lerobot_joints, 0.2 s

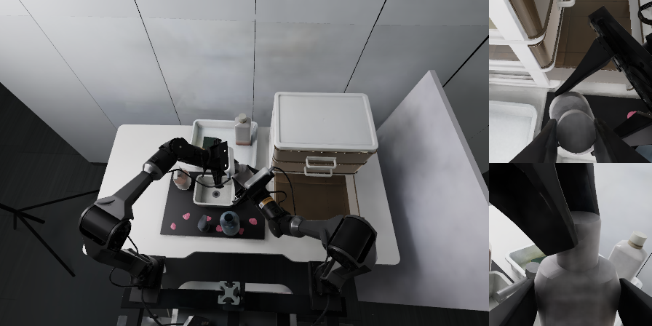R joints 55 96 -30 26 -51 -30, 299 -11 212, 80 56 -19, 59 -76 27, 60. L joints -25 94 -74 -47 54 80, 302 10 255, 12 -71 -69, -99 -11 -5, 26. Camera -86 -45 1047, 46 3 -89, 4 -100 -1
{"right_j1.pos": 55.1, "right_j2.pos": 95.8, "right_j3.pos": -30.2, "right_j4.pos": 25.9, "right_j5.pos": -51.0, "right_j6.pos": -30.2, "right_grip.pos": 60, "left_j1.pos": -25.1, "left_j2.pos": 93.9, "left_j3.pos": -73.9, "left_j4.pos": -46.7, "left_j5.pos": 54.2, "left_j6.pos": 80.1, "left_grip.pos": 26}

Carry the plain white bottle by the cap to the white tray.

{"right_j1.pos": 55.0, "right_j2.pos": 95.8, "right_j3.pos": -30.2, "right_j4.pos": 25.9, "right_j5.pos": -51.1, "right_j6.pos": -30.2, "right_grip.pos": 78, "left_j1.pos": -25.1, "left_j2.pos": 94.0, "left_j3.pos": -74.0, "left_j4.pos": -46.7, "left_j5.pos": 54.2, "left_j6.pos": 80.2, "left_grip.pos": 0}
